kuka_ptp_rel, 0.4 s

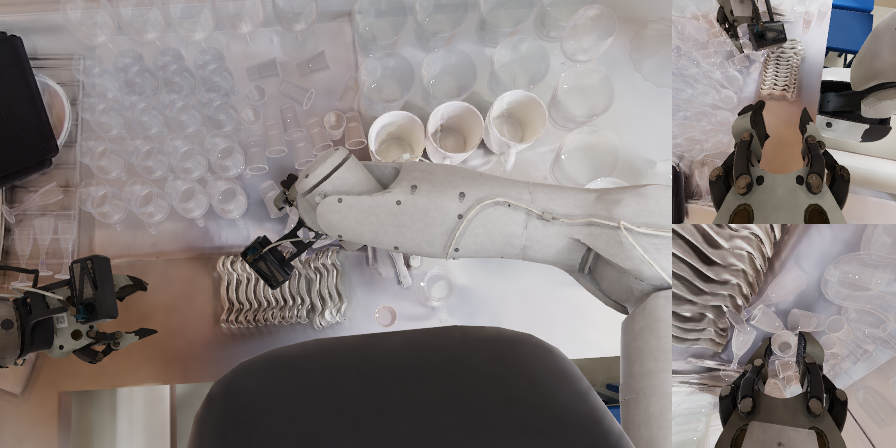R joints -9 -74 -10 -87 -59 -43 47, 407 53 36, 19 26 -95, 72 62 31, 35. L joints 13 11 8 -122 48 -47 5, 255 249 166, 14 -75 -64, -98 -19 0, 44. Camera 187 12 954, 20 -1 -98, -6 -100 0

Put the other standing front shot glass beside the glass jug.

R: PTP_REL {A1 3.58, A2 2.43, A3 -0.01, A4 -5.42, A5 5.45, A6 0.54, A7 3.47}
R: GRIP(21.9)
L: GRIP(43.7)
